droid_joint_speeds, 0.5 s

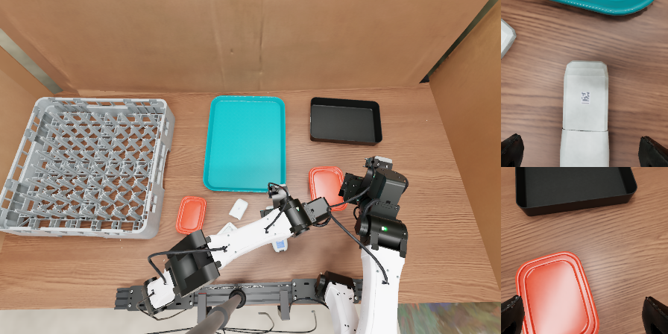R joints -16 57 54 -44 -1 0, 286 -341 234, 68 -22 -70, -29 -96 2, 69. L joints -66 123 103 -68 -19 -76, 222 -115 95, 29 11 -95, 17 -98 -6, 71. Camera 54 -33 945, 37 0 -93, -4 -100 -1

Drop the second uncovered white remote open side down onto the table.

[0.00, 0.00, 0.00, 0.00, 0.00, 0.00, 0.26, 0.00, 0.01, -0.03, 0.02, 0.00, 0.00, 0.23]
